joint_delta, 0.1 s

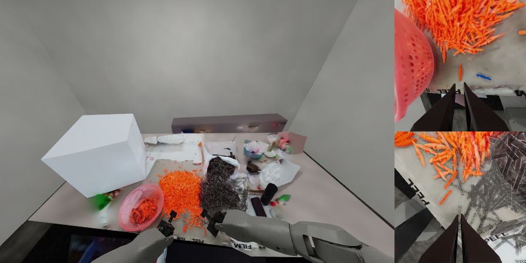R joints -36 -30 92 79 -62 -45 -16, 404 -25 55, 12 15 -98, 78 -63 0, 5. L joints 16 46 -71 -85 63 34 -45, 407 299 53, 40 28 -87, -33 -85 -42, 16. Torso joints -52. Base. Camera 151 61 1015, 83 1 -56, -1 -100 -2

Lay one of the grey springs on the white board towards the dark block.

R501496495505492498491495 L496499508498517500492514 B500500500
